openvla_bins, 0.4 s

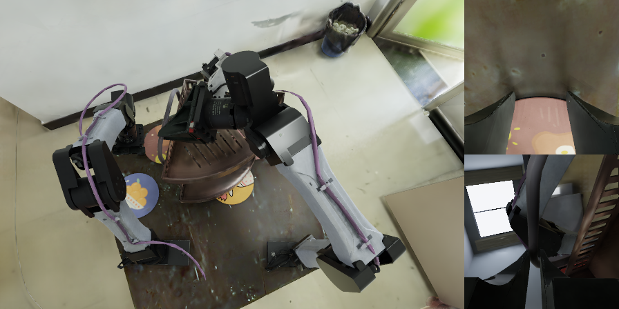R -128 -45 461, -93 -4 35, 33 31 89, 11. L -340 -31 875, -30 36 88, -19 -93 31, 55. Camera 838, 0 -32 -95

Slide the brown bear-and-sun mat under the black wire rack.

128 128 128 128 129 128 0 160 123 130 127 125 125 163
